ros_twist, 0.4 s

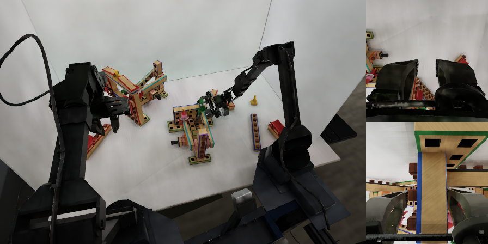R 414 -137 64, 17 85 -50, -98 20 -1, 55. L 209 248 348, 9 0 -100, 17 99 2, 26. Camera -220 190 828, 60 -24 -76, -38 -92 -1

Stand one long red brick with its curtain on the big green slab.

right_twist: {linear: {x: -0.024, y: -0.107, z: 0.062}, angular: {x: 0.01, y: 0.00, z: -0.02}}
right_gripper: {position: 0.056}
left_twist: {linear: {x: 0.130, y: 0.085, z: -0.047}, angular: {x: 0.28, y: 0.20, z: -0.64}}
left_gripper: {position: 0.051}
